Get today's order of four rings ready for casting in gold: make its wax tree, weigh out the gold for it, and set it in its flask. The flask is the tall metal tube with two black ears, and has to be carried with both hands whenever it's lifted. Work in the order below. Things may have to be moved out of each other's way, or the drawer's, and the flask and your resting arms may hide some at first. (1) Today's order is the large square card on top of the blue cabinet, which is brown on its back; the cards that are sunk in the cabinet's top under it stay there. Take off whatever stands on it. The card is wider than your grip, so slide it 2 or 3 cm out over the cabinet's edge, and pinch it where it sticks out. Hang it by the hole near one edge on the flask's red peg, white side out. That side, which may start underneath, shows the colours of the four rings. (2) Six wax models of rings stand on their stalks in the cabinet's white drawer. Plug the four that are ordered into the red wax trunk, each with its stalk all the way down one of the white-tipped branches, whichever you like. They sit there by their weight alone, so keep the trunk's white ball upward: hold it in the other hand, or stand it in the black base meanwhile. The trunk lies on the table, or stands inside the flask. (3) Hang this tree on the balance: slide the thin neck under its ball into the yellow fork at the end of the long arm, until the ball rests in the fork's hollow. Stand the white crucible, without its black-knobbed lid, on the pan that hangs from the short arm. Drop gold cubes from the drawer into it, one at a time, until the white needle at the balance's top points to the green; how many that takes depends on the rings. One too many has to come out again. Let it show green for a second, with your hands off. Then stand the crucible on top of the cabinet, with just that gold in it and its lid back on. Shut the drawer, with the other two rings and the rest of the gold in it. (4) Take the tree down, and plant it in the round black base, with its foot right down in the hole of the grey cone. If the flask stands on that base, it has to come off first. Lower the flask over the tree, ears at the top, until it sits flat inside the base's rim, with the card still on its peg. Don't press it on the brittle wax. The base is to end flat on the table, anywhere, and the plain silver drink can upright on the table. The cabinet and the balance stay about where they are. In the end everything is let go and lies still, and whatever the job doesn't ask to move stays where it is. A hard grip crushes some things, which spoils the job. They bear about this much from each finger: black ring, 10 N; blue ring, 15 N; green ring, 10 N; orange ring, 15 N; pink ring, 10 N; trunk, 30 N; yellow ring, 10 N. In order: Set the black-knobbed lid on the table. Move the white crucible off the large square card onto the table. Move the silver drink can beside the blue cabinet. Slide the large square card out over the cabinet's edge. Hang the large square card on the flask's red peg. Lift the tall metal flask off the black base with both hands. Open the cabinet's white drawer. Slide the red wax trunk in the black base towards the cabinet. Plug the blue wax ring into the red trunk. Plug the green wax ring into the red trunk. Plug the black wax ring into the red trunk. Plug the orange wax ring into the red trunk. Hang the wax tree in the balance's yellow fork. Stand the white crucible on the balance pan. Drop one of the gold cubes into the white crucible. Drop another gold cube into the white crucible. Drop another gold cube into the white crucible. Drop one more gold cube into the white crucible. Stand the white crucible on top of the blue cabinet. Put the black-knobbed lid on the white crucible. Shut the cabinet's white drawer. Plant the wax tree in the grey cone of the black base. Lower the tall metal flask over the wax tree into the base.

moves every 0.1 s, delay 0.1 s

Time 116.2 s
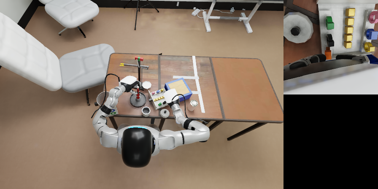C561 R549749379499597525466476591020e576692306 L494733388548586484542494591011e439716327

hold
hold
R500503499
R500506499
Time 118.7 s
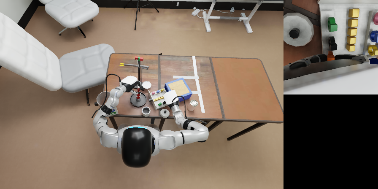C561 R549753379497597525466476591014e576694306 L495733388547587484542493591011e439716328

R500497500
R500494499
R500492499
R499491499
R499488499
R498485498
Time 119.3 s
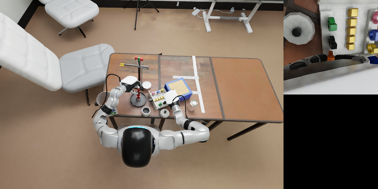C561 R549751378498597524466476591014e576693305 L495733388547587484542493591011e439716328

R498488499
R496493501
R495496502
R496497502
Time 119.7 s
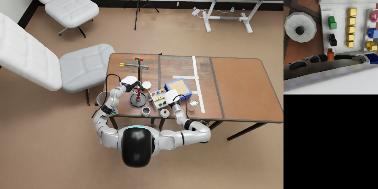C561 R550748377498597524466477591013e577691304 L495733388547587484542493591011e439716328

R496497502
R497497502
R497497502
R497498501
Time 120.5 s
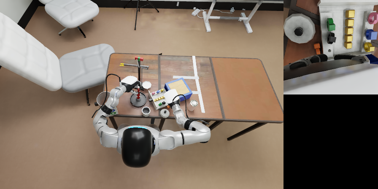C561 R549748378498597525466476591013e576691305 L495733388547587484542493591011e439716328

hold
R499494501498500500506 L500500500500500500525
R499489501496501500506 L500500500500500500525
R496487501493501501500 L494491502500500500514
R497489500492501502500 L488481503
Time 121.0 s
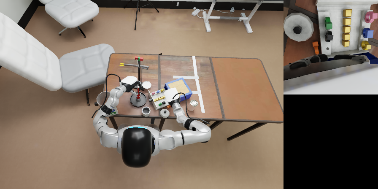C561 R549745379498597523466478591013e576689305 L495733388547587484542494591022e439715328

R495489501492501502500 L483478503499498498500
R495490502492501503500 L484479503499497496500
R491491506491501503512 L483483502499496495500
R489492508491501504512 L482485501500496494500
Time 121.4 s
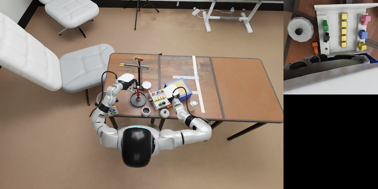C561 R547740380496599515467485593014e576687306 L489727389548586485540494592023e437713328

R487496513493501504508 L481486500500496494500
R485500515494500504500 L481487498500496494500
R483506522497500504500 L483488496499497495500
R480511526499498505500 L483489496499497495500
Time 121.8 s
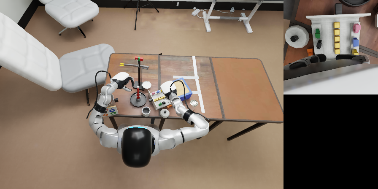C561 R540739385491599507466490594019e574688312 L482723389553584487534493594023e434712326

R489509522501500503500 L488491497500498496500
R490511523504499503500 L485490496500498496500
R489513526507498502500 L481487494499497496500
R484515525508496503500 L471484491498495494500
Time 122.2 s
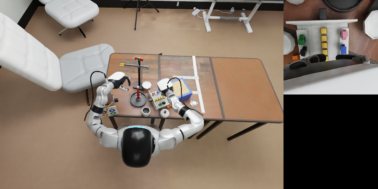C561 R534744393486599508465487593019e571693319 L477720389556582488530493595023e431711324

R493514522507499501500 L468481489498495493500
R497509513505499501500 L476485493499496494500
R499503506 L476484493500497494500
R502500502 L471485491499496494500
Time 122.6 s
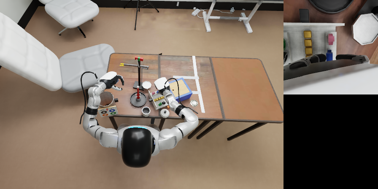C561 R531748399484598515463480591019e567698324 L467715387561578490524493597023e427709320

L467484490499495494500
L466482490499495493500
L465483489499495493500
L462482489500494493500
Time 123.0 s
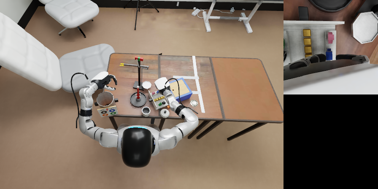C561 R531748400484597516463479590019e567699324 L458711384565575492519494598023e424708317

L462482488500494493500
L462484487499495493500
L463483488499495493500
L467485489499496494500
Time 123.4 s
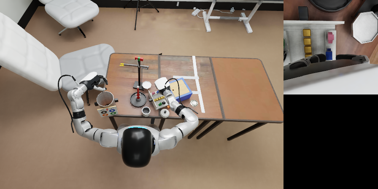C561 R531748400484597516463479590019e567699324 L444706381570571496511495599023e421705313

L474488490499497495500
L479488492501497496500
L484489493501498496500
L490491494501499497500
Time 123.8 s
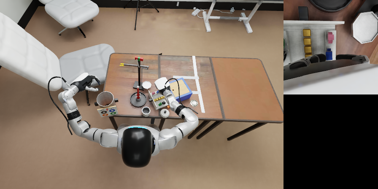C561 R531748400484597516463479590019e567699324 L433703379574567499504497600023e420701312

L491492495501499497500
L492493496
L492492496
L493492495502500498500
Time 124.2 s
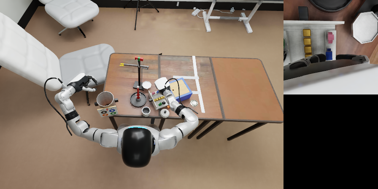C561 R531748400484597516463479590019e567699324 L430702378576565500502498600023e419700312

L493493495
L493492495502499498500
L495494496
L498494497
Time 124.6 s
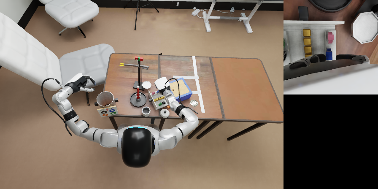C561 R531748400484597516463479590019e567699324 L427701377576565501501497600023e419699311

L499495498e498494495
L499496498e498494495
L501498498
L502498499
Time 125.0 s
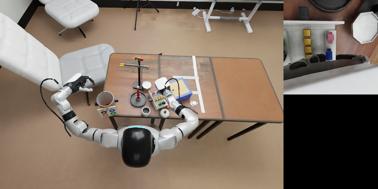C561 R531748400484597516463479590019e567699324 L427700377576564502500497600023e418698310

L500498499
L500498499
hold
hold
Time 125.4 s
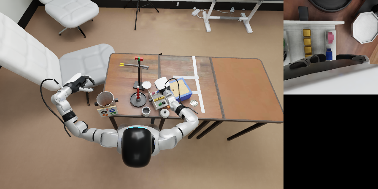C561 R531748400484597516463479590019e567699324 L427700376577564502501496600023e418697310

hold
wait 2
R501501499500501500500
R501503499500502501500
R500504499
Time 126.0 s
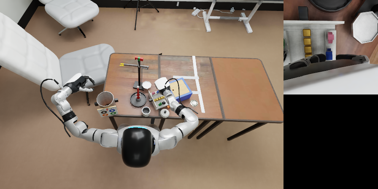C561 R531748400484597516463479591019e567699324 L427700376577564502501496600023e418697310

R500505498499502502500
R500507499
R500509499
R500506500
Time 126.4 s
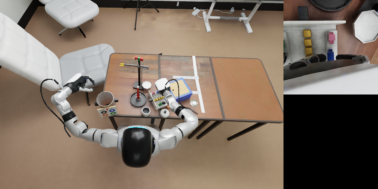C561 R532750399483597516465479591019e567700323 L427700376577564502501496600023e418697310

R500506499
R500508499
R500508499
R501505499
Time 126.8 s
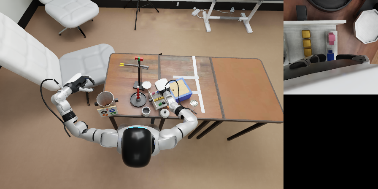C561 R531752399482597516466479591019e566701324 L427700376577564502501496600023e418697310

R500503499
R500502499
R501502499
R500502499
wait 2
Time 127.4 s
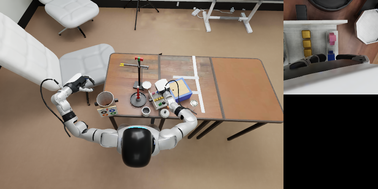C561 R531752399482597516465479591020e566701324 L427700376577564502501496600023e418697310

hold
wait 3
R500501501
R500500501500501500486
R500500501500501500486
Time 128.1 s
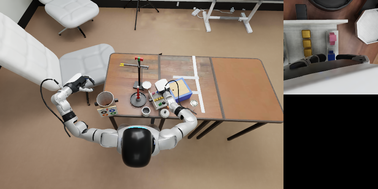C561 R532753399482597516465479591019e566701324 L427700376577564502501496600023e418697310

R500500500500500500494
hold
hold
hold
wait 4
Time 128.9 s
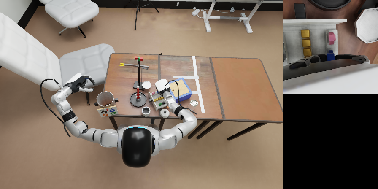C561 R532753400482597516466479592014e566701324 L427700376577564502501496600024e418697310

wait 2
R500497500
R499494501
R499492501
R499490502
R499486503
R499483503
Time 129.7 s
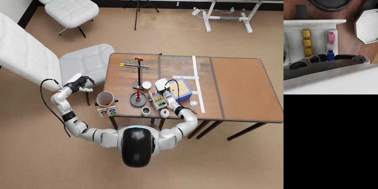C561 R532751399483597515465480591014e566700324 L427700376577564502501496600024e418697310

R500487503
R501491503
R500494503
R500495503
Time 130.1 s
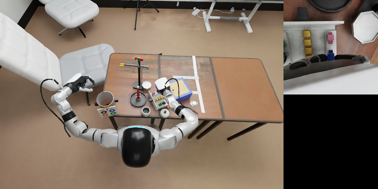C561 R531749399483597514465480591014e567699324 L427700376577564502501496600024e418697310

R500495503
R501495503
R501496503
R500497502
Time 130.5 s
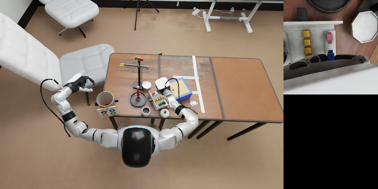C561 R531748400483597515465480592014e567699324 L427700376577564502501496600024e418697310

R501498501
hold
hold
hold
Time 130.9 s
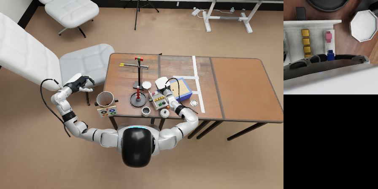C561 R532748400483597515466479592014e567698324 L427700376577564502501496600024e418697310

hold
R499495500
R499490499
R499483498
R499479497
R498473495
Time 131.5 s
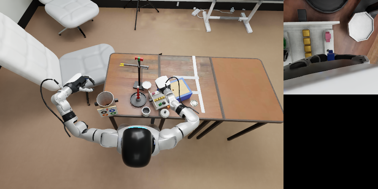C561 R531743400483597516465479591014e568696323 L427700376577564502501496600024e418697310

R496469493
R495464489499500498500
R492462486499499496500
R485463479497497492500
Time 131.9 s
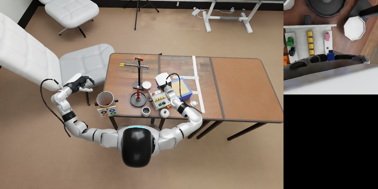C561 R530731398484598516465480591014e569690322 L427700376577564502501496600024e418697310

R484464475496496490500
R477467470495495487500
R476470469495496485500
R474476472496497485500
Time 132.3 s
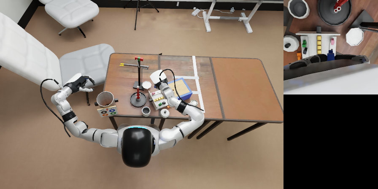C561 R522717389495599511457488589014e568682323 L427700376577564502501496600024e418697310

R476483476496498487500
R480492482496498489500
R480493486496500490500
R475494487497499489500
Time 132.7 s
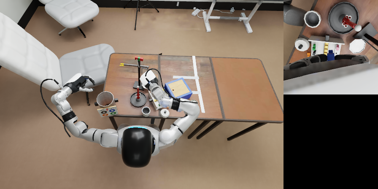C561 R511709381509599507450499587014e560675330 L427700376577564502501496600024e418697310

R479495492498501491500
R480498496498502491500
R475500497497501490500
R478502498497500491500
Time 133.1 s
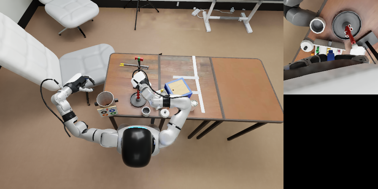C561 R500707376521598504446508584014e549669335 L427700376577564502501496600024e418697310

R481505502497501491500
R480509504497501490500
R475515505497500489500
R478517509497501489500
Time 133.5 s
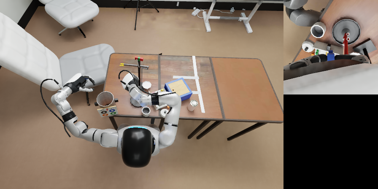C561 R489708374531595502444517581014e535667338 L427700376577564502501496600024e418697310

R484522512498502490500
R485526513498501491500
R489529516500501493500
R492531518500502495500
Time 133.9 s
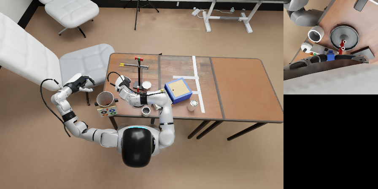C561 R480716375541591499443526578014e523670339 L427700376577564502501496600024e418697310

R499531521501504497500
R500532522502503498500
R506532522503502498500
R510528521503502499500
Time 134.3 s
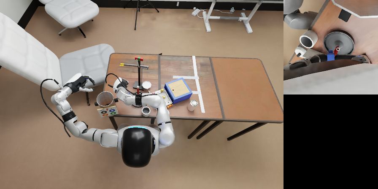C561 R477728379543590497444529578013e518677340 L427700376577564502501496600024e418697310

R511520517503502498500
R510516514503501498500
R511515513503501498500
R511514511503501498500
